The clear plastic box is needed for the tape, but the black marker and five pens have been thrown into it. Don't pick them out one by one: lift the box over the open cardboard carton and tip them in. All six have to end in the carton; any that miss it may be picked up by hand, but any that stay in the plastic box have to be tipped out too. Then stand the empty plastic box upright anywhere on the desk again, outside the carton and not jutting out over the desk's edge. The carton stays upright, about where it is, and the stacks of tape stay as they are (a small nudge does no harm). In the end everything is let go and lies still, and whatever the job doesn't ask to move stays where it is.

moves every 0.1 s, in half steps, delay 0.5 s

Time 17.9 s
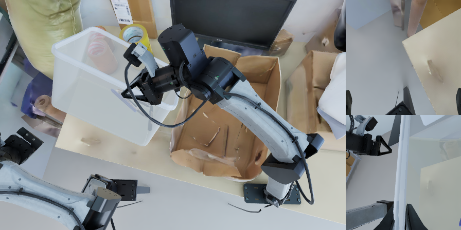C569 R463615308406532490508551586010 L379645278460586531563501578098

R515414465522488527492
R515416465524488527492
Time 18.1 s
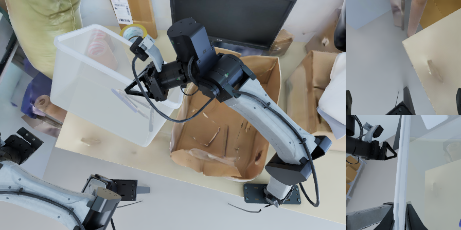C569 R467611308405528489507556582010 L379645278460586531563501578098

R515416467525490529492
R515416467525490529492
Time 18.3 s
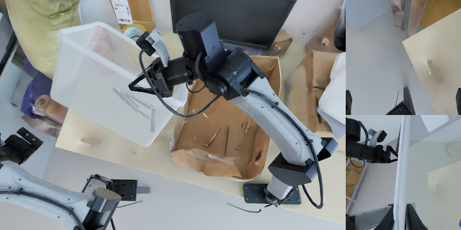C569 R468609308404527488507558582010 L379645278460586531563501578098

R535396466519490532492
R555376465513490532492
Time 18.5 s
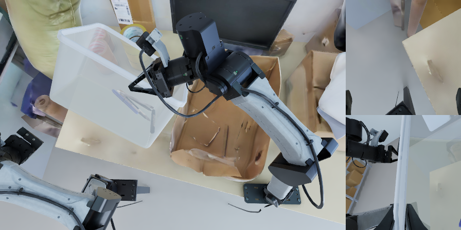C569 R468609308405527488506559581010 L379645278460586531563501578098

R592348464503490536492
R581356461507490535492
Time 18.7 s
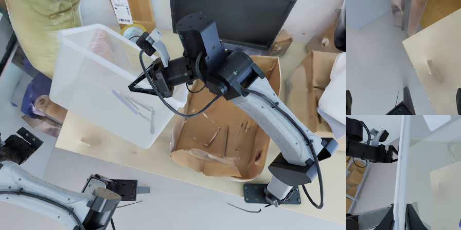C569 R468609308405527487506559581010 L379645278460586531563501578098

R565370452515490532492
R576362440511488531492
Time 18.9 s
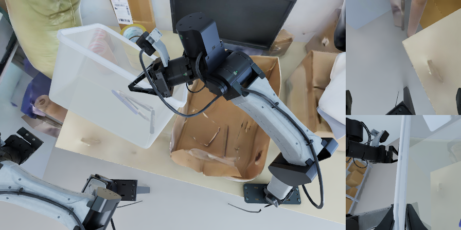C569 R468609308404526488506559581010 L379645278460586531563501578098

R560380440510486529492
R576384440506490525492
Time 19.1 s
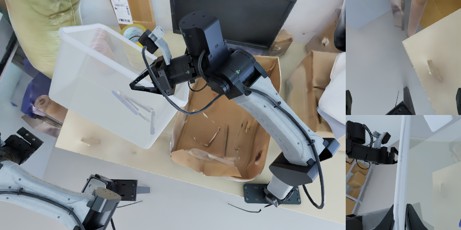C569 R471606309404524487505563577010 L379645278460586531563501578098

R589392446504496524492
R601394446501500522491
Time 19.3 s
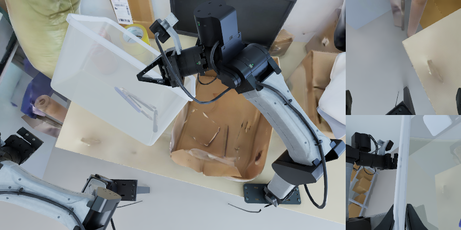C569 R477600311403520490506565576010 L379645278460586531563501578098

R583408447505498519492
R580436443502502516492
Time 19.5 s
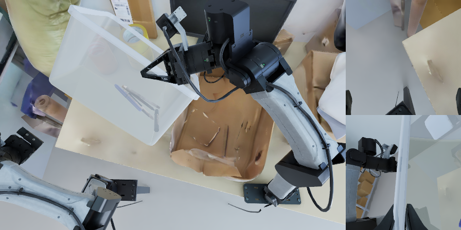C569 R480594309402516488502568574010 L379645278460586531563501578098

R581464445498506512492
R590482452491512509492
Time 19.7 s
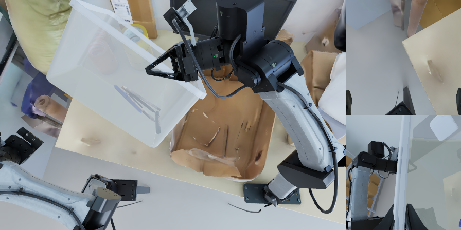C569 R484591309402514489501569572010 L379645278460586531563501578098

R568476465500510510492
R565478474503512518491
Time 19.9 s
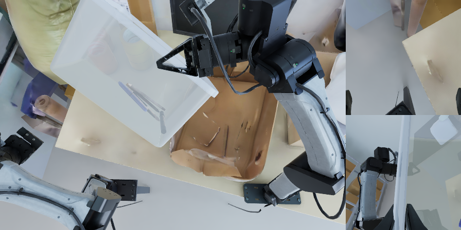C569 R492585308401510493502571571010 L379645278460586531563501578098

R563494478500514524492
R560502483498514525492
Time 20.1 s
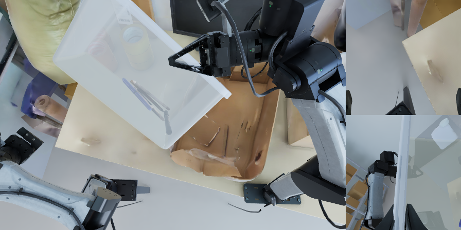C569 R499584304401509496504574567010 L379645278460586531563501578098

R559496491497516533491
R556482496502514542492
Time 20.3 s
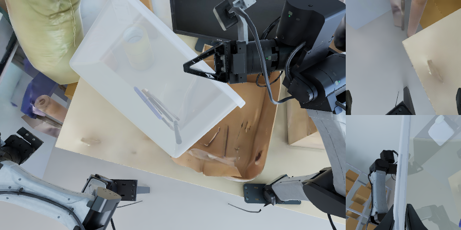C569 R505584303400508501507577563010 L379645278460586531563501578098

R561484505504514550491
R562478509502514554492
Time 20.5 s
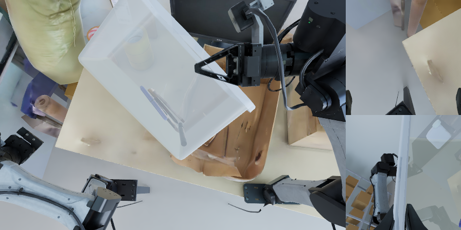C569 R509586302400506504507579560010 L379645278460586531563501578098

R563472513505516558492
R569470514505520562492
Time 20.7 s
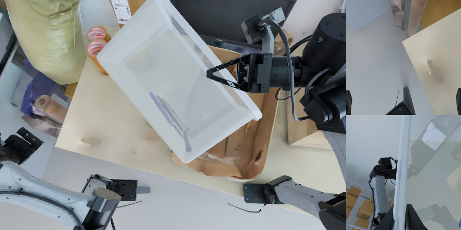C569 R515591303401501512507585551010 L379645278460586531563501578098

R578468519508526564491
R585464524508532566491
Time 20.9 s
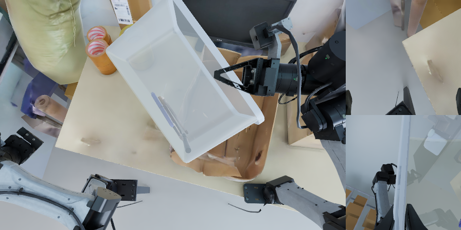C569 R518594305401495516503588547010 L379645278460586531563501578098

R592454531510540567491
R599454542511548569491
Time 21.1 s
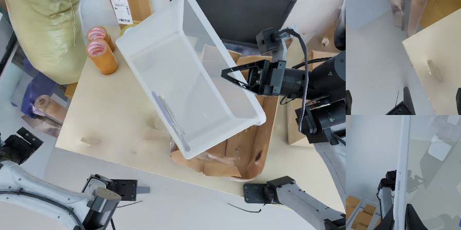C569 R522596308403487518496590543010 L379645278460586531563501578098

R582454536509540559491
R583462542505544560491
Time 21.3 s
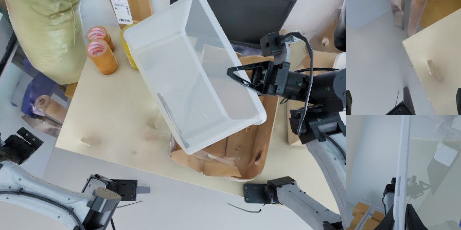C569 R526600310405479522489591540010 L379645278460586531563501578098

R584470544503544560491
R584478544501544559491
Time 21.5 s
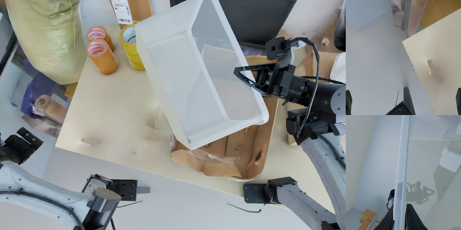C569 R530601311408471526483590541010 L379645278460586531563501578098

R585482540499546559491
R584482532501544559491
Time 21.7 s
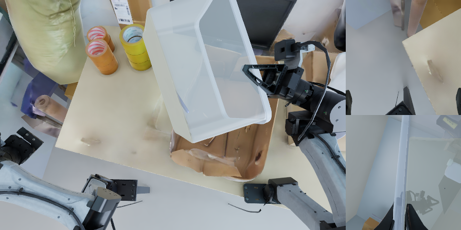C569 R535600313413463532479587544010 L379645278460586531563501578098

R581484524501544557491
R573480515504538550491
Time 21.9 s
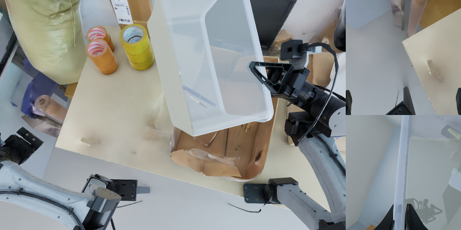C569 R537600314417457535475585547010 L379645278460586531563501578098

R565476500505534548491
R557472487509532543491
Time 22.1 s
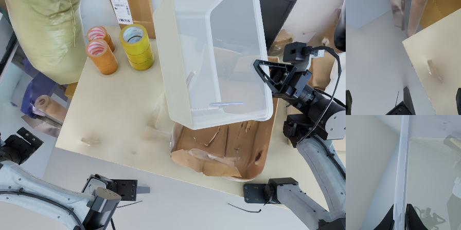C569 R540601316422452540473584547010 L379645278460586531563501578098

R551472476510530541491
R546470469514528538491
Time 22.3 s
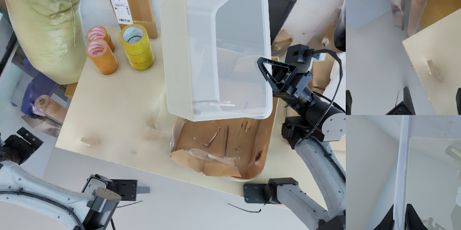C569 R544603319430447548469583547010 L379645278460586531563501578098

R546474469512526539491
R545478477511524533491
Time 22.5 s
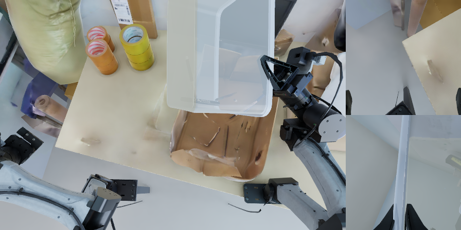C569 R546604321435445552468582546010 L379645278460586531563501578098

R544478481510522529491
R540476484512520524491
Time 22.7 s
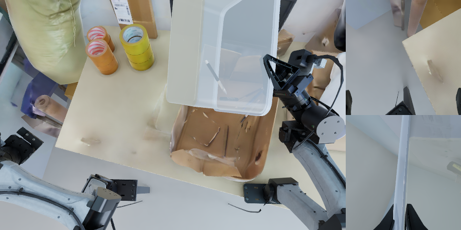C569 R547604320438443554466581547010 L379645278460586531563501578098

R538474482512518523491
R535476480512516523491
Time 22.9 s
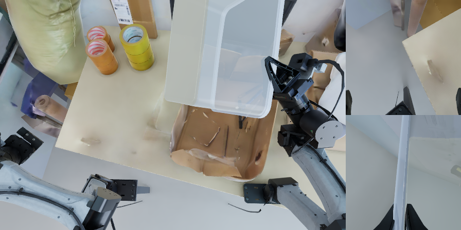C569 R547603319442440555464580548010 L379645278460586531563501578098

R533476479512514523491
R531476479511514521491
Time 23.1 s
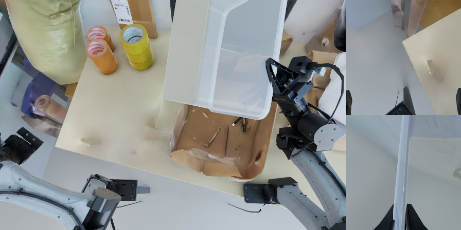C569 R548604319444439557463579549010 L379645278460586531563501578098

R531476479511514521491
R531478479511514521491
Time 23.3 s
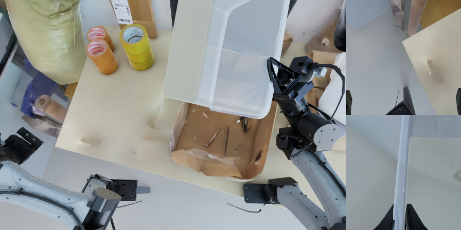C569 R548604319446439557463579550010 L379645278460586531563501578098

R531478479511514521491
R531478479511512521491
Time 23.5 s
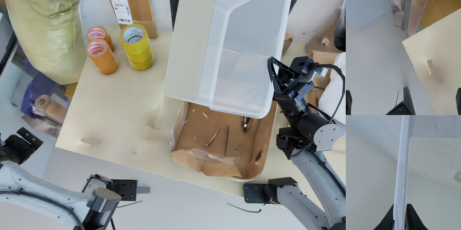C569 R548604319446438557463579550010 L379645278460586531563501578098

R531478479511512521491
R509472478516512512491
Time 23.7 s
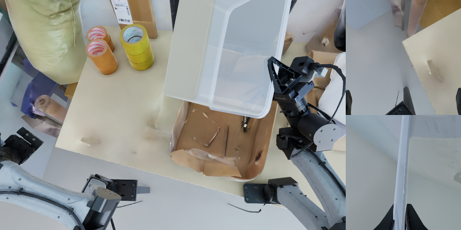C569 R548604319446438557463579550010 L379645278460586531563501578098

R486466478519510503491
R460460478525508494491
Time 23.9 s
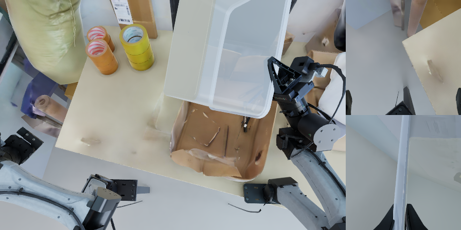C569 R548604319446438557463579550010 L379645278460586531563501578098

R447454482528508486491
R453450487528510486491
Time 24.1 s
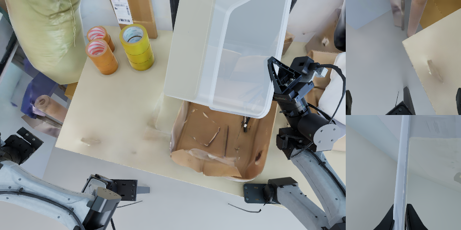C569 R548604319446438557464578550010 L379645278460586531563501578098

R450450489530510483491
R442456493530510481491
